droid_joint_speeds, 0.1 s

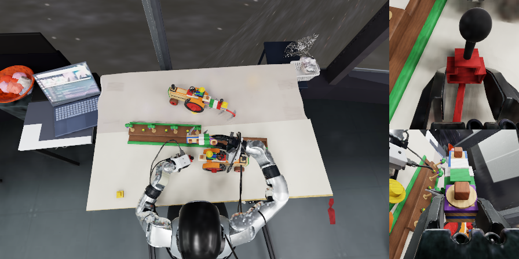R joints -60 -66 42 15 33 -41 46, 336 -68 252, 29 94 -17, 53 -1 85, 31. L joints -29 35 -23 -12 6 37 -54, 312 51 23, 38 -62 -69, -92 -30 -24, 37. Camera 77 4 1031, 37 1 -93, -3 -100 -2

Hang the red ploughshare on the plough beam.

[0.00, 0.00, 0.00, 0.00, 0.00, 0.00, 0.00, 0.79, -0.22, 0.12, 0.11, -0.39, -0.07, 0.43, -0.27, 0.71]
